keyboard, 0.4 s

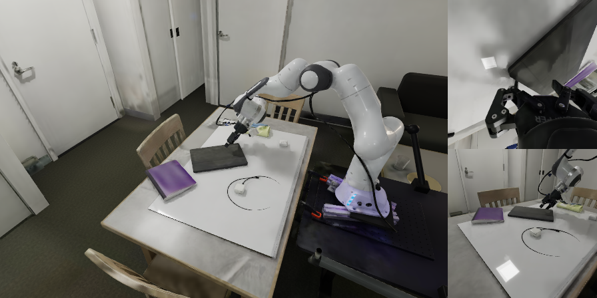R 20 855 1156, -54 82 -20, -33 -42 -84, 88. Camera 884, 0 61 80, 100 1 0

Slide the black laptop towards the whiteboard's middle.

> d19 s20 e4
